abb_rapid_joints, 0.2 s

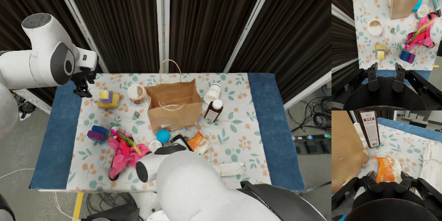R joints 57 22 -19 -144 -72 139 112, 392 -96 20, 45 -55 -70, -77 -64 1, 85. L joints 8 6 1 -122 0 128 49, 546 345 221, -1 0 -100, -99 -11 1, 55. Camera 201 -14 879, 39 6 -92, 10 -99 -2
T_ROB_R: MoveAbsJ [57.3,22.2,-18.9,-144.3,-71.7,139.3,111.8], vmax, fine, tool0;
T_ROB_R: g_MoveTo 85.0;
T_ROB_L: MoveAbsJ [8.4,5.6,1.3,-122.3,-0.2,127.7,48.9], vmax, fine, tool0;
T_ROB_L: g_MoveTo 55.0;

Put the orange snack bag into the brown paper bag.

T_ROB_R: MoveAbsJ [57.0,23.4,-19.0,-143.7,-72.3,139.9,112.5], vmax, fine, tool0;
T_ROB_L: g_MoveTo 55.5;
